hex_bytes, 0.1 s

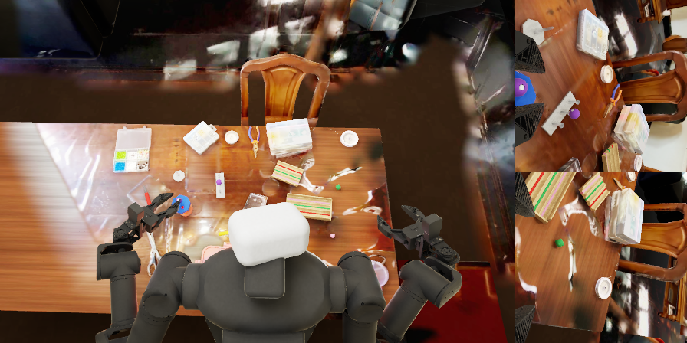R 457 1113 267, -30 58 76, 93 1 36, 92. L -332 1195 334, 56 44 70, 78 0 -62, 33. Camera 1345, -1 94 35, 100 1 0

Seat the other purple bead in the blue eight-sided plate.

8008008008008008000008138028297E8817823A0B
